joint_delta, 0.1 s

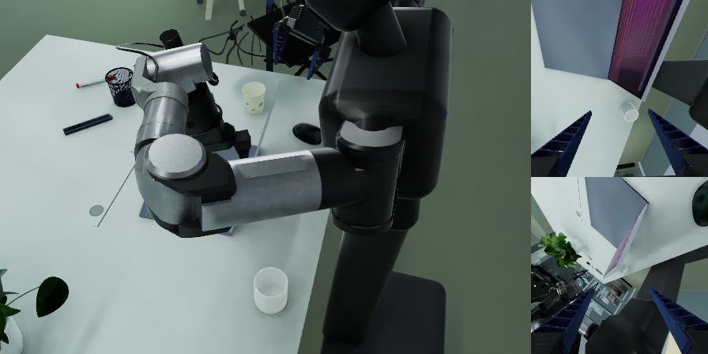R joints -47 -127 74 -120 -173 56 -77, 216 -265 310, 16 72 -68, -74 -37 -56, 103. L joints -93 56 -68 -105 108 88 90, 298 73 276, -19 -15 -97, -93 -28 23, 103. Camera 24 702 1047, 17 -62 -76, -97 -26 0

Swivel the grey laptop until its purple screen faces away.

R498495498498499505504499 L500501500501502502503500
